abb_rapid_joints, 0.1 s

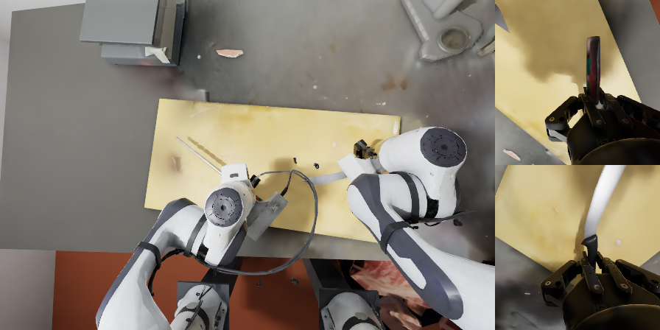R joints -16 12 13 -134 -6 146 56, 514 -285 100, 0 0 -100, 83 56 0, 24. L joints 2 3 -24 -147 3 151 -78, 419 84 104, 1 0 -100, -77 63 -1, 26. Camera 464 -3 833, 6 11 -99, 0 -99 -11
T_ROB_R: MoveAbsJ [-16.0,11.9,12.8,-134.4,-6.0,145.7,55.8], vmax, fine, tool0;
T_ROB_R: g_MoveTo 24.3;
T_ROB_L: MoveAbsJ [1.9,2.8,-24.4,-146.9,2.9,150.7,-78.0], vmax, fine, tool0;
T_ROB_L: g_MoveTo 26.5;

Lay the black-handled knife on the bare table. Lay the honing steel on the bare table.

T_ROB_R: MoveAbsJ [-16.3,12.4,13.0,-133.5,-5.4,144.8,55.3], vmax, fine, tool0;
T_ROB_R: g_MoveTo 0.0;
T_ROB_L: MoveAbsJ [2.1,3.0,-24.3,-146.0,2.9,150.0,-78.0], vmax, fine, tool0;
T_ROB_L: g_MoveTo 0.2;
